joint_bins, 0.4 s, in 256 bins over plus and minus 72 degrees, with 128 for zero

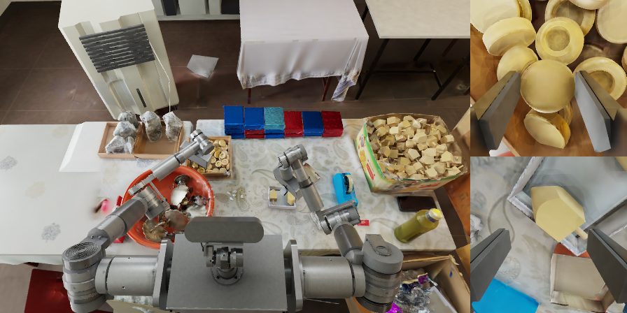R joints 142 -86 -117 -81 12 133 -106, 434 -267 80, -2 -26 -97, 79 59 -17, 53. L joints -137 -98 146 -58 -24 97 -22, 606 208 50, 9 16 -98, -44 -88 -18, 35. Camera -130 -37 1306, 53 3 -85, 1 -100 -2

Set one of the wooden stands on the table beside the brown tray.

128 128 128 128 128 128 128 171 125 128 126 122 126 135 127 78
